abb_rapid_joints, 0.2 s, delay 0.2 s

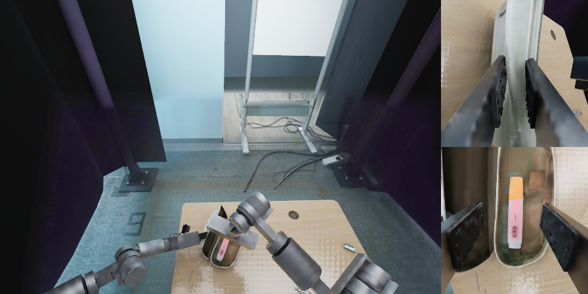R joints 133 -100 -132 -72 10 92 67, 470 -33 116, 37 6 -93, -35 -91 -20, 50. L joints -93 -78 144 -88 -24 21 -40, 493 56 83, 46 -75 -49, -26 -63 73, 13. Torso joints 215. Base. Camera 58 1 906, 77 -1 -63, -1 -100 0
T_ROB_R: MoveAbsJ [133.2,-99.6,-132.3,-72.3,10.3,92.2,67.2], vmax, fine, tool0;
T_ROB_R: g_MoveTo 50.0;
T_ROB_L: MoveAbsJ [-93.5,-78.5,144.1,-88.3,-23.7,20.8,-40.4], vmax, fine, tool0;
T_ROB_L: g_MoveTo 13.2;
Set_torso [214.8];
Set_base [0.0,0.0,0.0];

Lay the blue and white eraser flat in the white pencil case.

T_ROB_R: MoveAbsJ [132.3,-95.7,-132.4,-76.3,12.9,92.2,63.1], vmax, fine, tool0;
T_ROB_L: g_MoveTo 8.6;
